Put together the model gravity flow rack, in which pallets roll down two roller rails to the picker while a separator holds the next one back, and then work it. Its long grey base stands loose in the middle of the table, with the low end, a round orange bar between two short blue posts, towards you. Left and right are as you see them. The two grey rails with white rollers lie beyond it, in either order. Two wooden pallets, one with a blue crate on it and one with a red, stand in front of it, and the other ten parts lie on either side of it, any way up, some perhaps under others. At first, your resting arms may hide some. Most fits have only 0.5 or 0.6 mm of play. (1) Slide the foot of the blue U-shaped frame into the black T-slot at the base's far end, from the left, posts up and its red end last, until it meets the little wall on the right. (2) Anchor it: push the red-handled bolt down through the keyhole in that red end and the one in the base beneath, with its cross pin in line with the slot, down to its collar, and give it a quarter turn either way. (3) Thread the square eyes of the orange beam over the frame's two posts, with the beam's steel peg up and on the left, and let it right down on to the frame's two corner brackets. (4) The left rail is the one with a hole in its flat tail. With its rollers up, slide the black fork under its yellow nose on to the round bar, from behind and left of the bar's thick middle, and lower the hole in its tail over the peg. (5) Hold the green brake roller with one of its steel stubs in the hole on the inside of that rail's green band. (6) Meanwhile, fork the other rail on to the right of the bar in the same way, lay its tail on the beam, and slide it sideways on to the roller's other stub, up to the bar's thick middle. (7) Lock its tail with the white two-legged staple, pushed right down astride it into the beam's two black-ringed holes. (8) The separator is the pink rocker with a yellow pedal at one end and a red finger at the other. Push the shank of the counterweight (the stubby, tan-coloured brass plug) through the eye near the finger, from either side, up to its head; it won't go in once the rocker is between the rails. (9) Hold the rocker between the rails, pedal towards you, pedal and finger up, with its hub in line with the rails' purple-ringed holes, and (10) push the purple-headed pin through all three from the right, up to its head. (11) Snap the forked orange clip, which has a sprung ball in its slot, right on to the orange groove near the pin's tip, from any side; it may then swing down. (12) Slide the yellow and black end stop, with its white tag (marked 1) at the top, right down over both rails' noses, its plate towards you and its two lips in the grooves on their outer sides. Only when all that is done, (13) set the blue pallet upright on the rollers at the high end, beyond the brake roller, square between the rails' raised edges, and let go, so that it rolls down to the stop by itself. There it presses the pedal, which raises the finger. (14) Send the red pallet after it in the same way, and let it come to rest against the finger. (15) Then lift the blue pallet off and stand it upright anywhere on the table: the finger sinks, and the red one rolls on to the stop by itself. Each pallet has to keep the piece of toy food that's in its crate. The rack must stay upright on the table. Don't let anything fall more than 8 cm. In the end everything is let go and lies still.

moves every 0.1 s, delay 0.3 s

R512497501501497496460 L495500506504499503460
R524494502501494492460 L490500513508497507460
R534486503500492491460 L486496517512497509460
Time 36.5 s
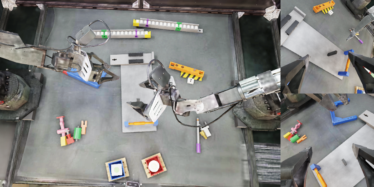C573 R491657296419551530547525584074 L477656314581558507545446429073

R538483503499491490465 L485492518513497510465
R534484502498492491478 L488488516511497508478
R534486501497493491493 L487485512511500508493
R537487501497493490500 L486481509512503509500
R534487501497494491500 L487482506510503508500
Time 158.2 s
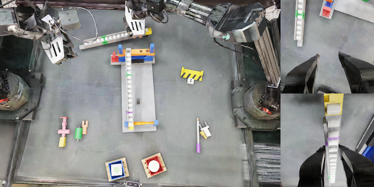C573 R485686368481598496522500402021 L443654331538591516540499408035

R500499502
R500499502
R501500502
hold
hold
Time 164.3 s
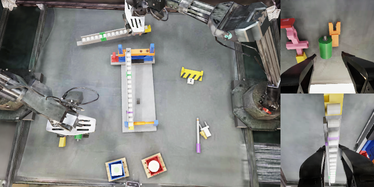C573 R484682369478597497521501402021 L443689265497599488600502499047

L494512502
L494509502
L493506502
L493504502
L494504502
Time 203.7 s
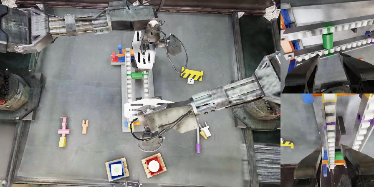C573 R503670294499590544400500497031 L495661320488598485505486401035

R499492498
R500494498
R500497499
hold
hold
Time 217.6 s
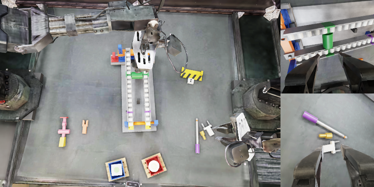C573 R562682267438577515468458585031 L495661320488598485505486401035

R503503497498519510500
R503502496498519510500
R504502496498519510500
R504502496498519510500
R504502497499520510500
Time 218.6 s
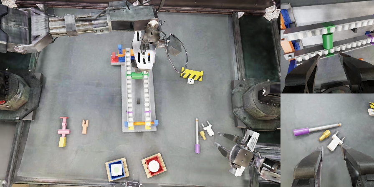C573 R565683263439562549534464587031 L495661320488598485505486401035

R503501499499521510500
R503501499498521510500
R503502499498521510500
R503502499498520510500
R503502500498520510500
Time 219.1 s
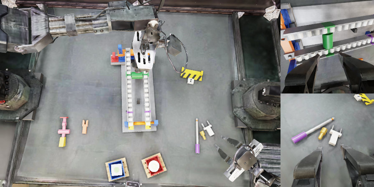C573 R567684261449555566566477571031 L495661320488598485505486401035

R502503500499518509500
R502504500500514507500
R502503501501508505500
R501501502501503503500
R500499502
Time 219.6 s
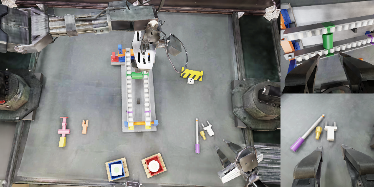C573 R568686260463552577587490549031 L495661320488598485505486401035

R500499503
R500499503
R500499503
R499499502
R500499502
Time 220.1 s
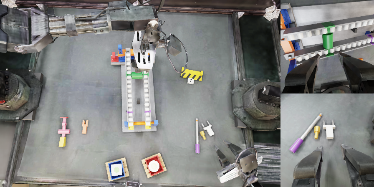C573 R568686259466552578589492544031 L495661320488598485505486401035

R500499502
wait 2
R497504509500500501500
R494508514499500503500
R494509515498500503500
R494508514
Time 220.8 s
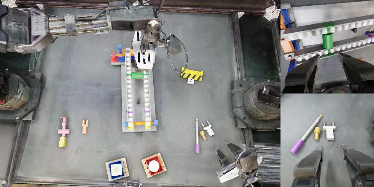C573 R568686260465551579589493544031 L495661320488598485505486401035

R495507512
R496506511
R498504508
R498504507
R498504507
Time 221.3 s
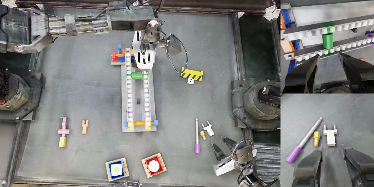C573 R566689265463551578589497545031 L495661320488598485505486401035

R497505508
R497505509
R498504507
R499502505
R500501503
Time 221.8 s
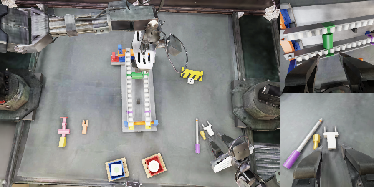C573 R565691267463551577589497545031 L495661320488598485505486401035

R501501504
R500501503
R501501503
hold
hold
hold
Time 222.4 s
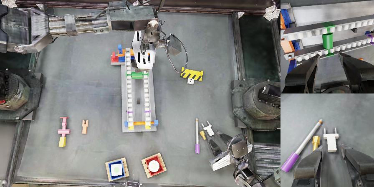C573 R564692269463551578589497545031 L495661320488598485505486401035

hold
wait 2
R500500500500500501470
R500500499500500501470
R500500500500500500484
R500500500500500500486
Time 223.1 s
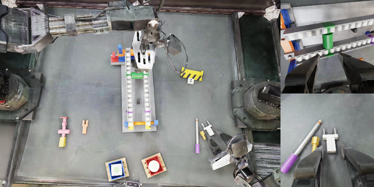C573 R564692269463551578590497544024 L495661320488598485505486401035

R500500499500500500486
R500500499500500500486
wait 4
R500491500
R500482500
R500475499
R499473499
R499482499
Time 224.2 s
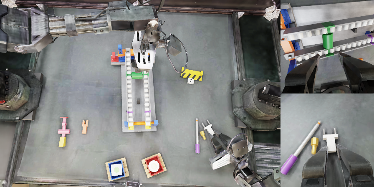C573 R564691269464550578590497544015 L495661320488598485505486401035

R499490500
R499496499
R499497499
R500497499
R500497499
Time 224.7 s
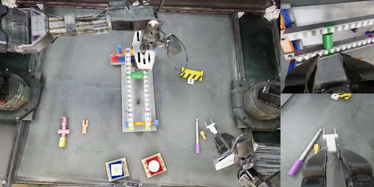C573 R564684269464550579590497544015 L495661320488598485505486401035

R500498499
hold
hold
hold
hold
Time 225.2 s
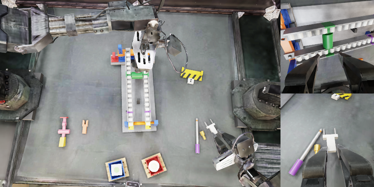C573 R564683269464551578590497544015 L495661320488598485505486401035

R495497504501496496490 L489498496501500497500
R491493509502493492490 L478497491502500493500
R487491514503491490490 L470494487503501489500
R485491516503490489490 L466494483504502487500
R486493515503491490490 L468496482504502488500
R486494514502490490490 L467497482503502489500
R486494514502489489490 L465499483503502489500
R487493513502490490490 L466499484503501490500
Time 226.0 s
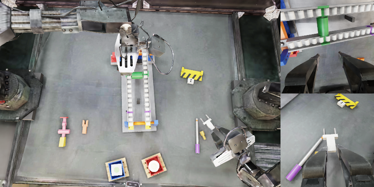C573 R560680273462553575582483554015 L484659316501599489504489401035

R486493513502491490490 L466500484504501489500
R486493514503490490490 L465501483504501489500
R486494513503490491490 L468501484503502490500
R485494514503490490490 L466502484503502490500
R484493515503489488490 L464503484503501490500
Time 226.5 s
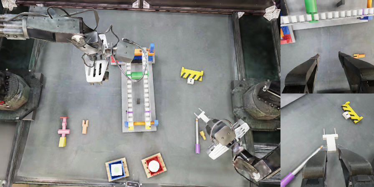C573 R555676279460558571568467566015 L469655310520598494500493400035

R487494514502491490490 L471503486503501492500
R485493514502490489490 L474504487503501493500
R483492517503487487490 L474505488503501494500
R480490520504486486490 L483505492502501497500
R479490520504486485490 L493507496
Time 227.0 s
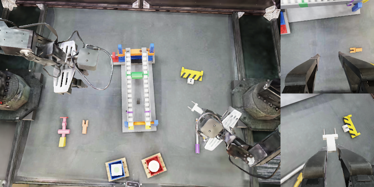C573 R550673286460562568551454573015 L455653304536593497498497400035

R479490520504486485490 L499509499
R477489518503486486490 L500509499
R476487517502486486490 L501509499
R474486516502485486490 L501509499
R474486516502486487490 L500508499
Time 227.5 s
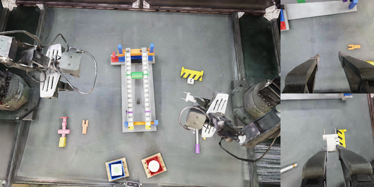C573 R543669296462568563516438577015 L449652301543590499498499400035

R474486516502487487490 L500505499
R474486516502487487490 L501502500
R474486516502486487490
R474487517502486487490
R473486517502487487490
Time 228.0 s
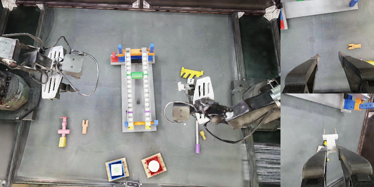C573 R535665305467574559479434572015 L449654301541591499498500400035

R473487517502487486490
R473487517503487486490
R474488518503487486490
R474488518503487486490
R474488519503487486490
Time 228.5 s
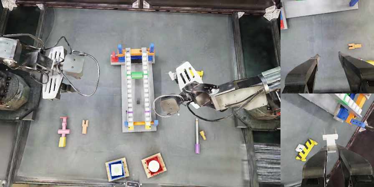C573 R527660313473579555450439562015 L449654301541591499498500400035

R474487519503487486490
R473487519503487486490
R473486519503486486490
R473486520503486486490
R474487520503486486490
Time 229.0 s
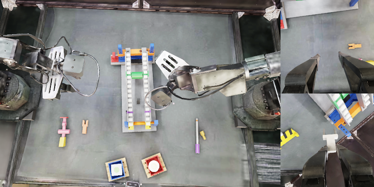C573 R519655323482582555420455541015 L449654301541591499498500400035

R474487521504487486490
R474487521504487486490
R474486521504486487490
R475486521504486487490
R478499519503489489490
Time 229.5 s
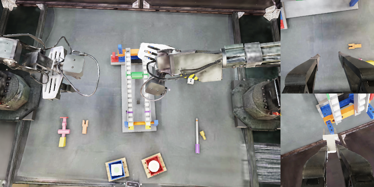C573 R510650332491582556404478518015 L449654301541591499498500400035

R481510515502492492490
R484514512502494495490
R487508508502495498490
R489507504
R491507503
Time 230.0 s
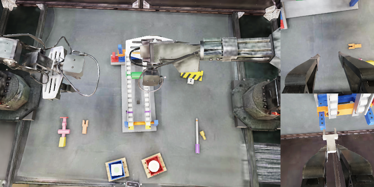C573 R504650339498581559400497500015 L449654301541591499498500400035

R493508502
R495510502
R496510502
R496511502
R496510502
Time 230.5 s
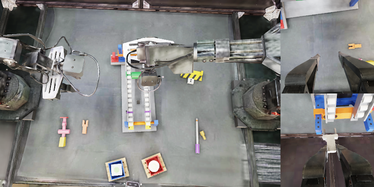C573 R502654340497580560400500495015 L449654301541591499498500400035

R496508502
R497505502
R497504502
R497502502
R497502502
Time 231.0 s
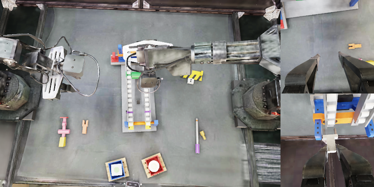C573 R502658340497580560400500495015 L449654301541591499498500400035

R497502502
R497502502
R497501501
R498500501
R498498501
R499498501
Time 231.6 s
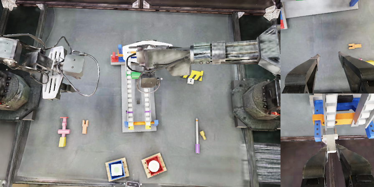C573 R501659341497580560400500495015 L449654301541591499498500400035

R499498500
R499498500
R499498500
R498498499
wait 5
R500503500
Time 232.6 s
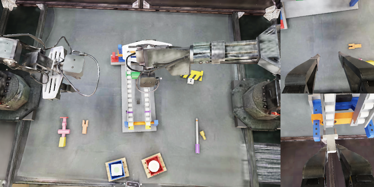C573 R501659341497580560400499495015 L449654301541591499498500400035

R501507500
R501509501
R503509501
R504507501
R504506501
R504506501
R504505501
R504505501
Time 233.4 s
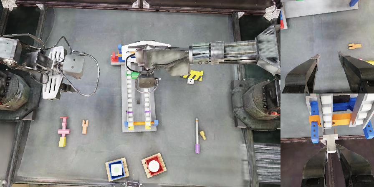C573 R500660341495580560400498495015 L449654301541591499498500400035

R504504501
R503502500
hold
hold
hold
R500503500499500501490
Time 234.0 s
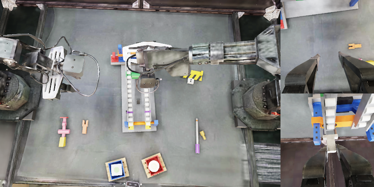C573 R501661341496580560400499495015 L449654301541591499498500400035

R500505501
R500506502
R500506501
R500507501
R500508501
R500506501
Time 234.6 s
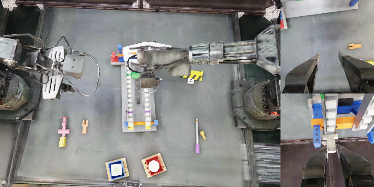C573 R501662341496581559400498495015 L449654301541591499498500400035

R500504500
R501502500
hold
hold
hold
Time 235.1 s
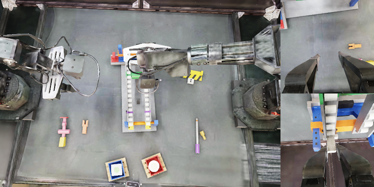C573 R501664342495580559400498495015 L449654301541591499498500400035

R500503501
R500505501
R500506501
R500507501
R499505500
R499503500
R499503500
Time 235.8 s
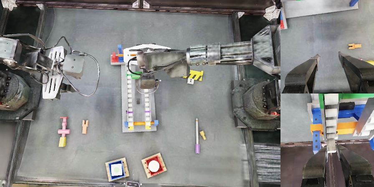C573 R501666342496581559400498495015 L449654301541591499498500400035

R499503500
R499503500
R500504500
R499503500
R499503500
R501503501
R499503500
R500503501
R499503500
R500503500
R500501500500500500514
R500499500500500500508
hold
R499498500
R499498500
R499497499
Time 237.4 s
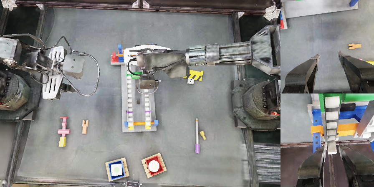C573 R501667342496581559400498496023 L449654301541591499498500400035

R499497500
R499497500
R499492496
R499487492
R499481488
R498476485
R497472483500498503500
R496471483500498503500
R496478487500498503500
